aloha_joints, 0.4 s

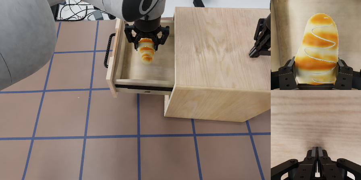R joints -1 -11 -2 -133 -1 122 44, 478 -397 351, 1 0 -100, -100 3 -1, 1. L joints -47 32 10 -81 -5 112 -74, 551 -72 312, 0 2 -100, -13 -99 -2, 50. Camera 165 -47 791, 42 3 -91, -3 -100 -5
[-0.823, 0.563, 0.176, -1.409, -0.082, 1.952, -1.290, 0.59, -0.014, -0.196, -0.035, -2.321, -0.013, 2.130, 0.771, 0.02]

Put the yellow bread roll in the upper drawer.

[-0.810, 0.644, 0.161, -1.461, -0.109, 2.093, -1.282, 0.12, -0.015, -0.189, -0.040, -2.338, -0.006, 2.153, 0.761, 0.00]
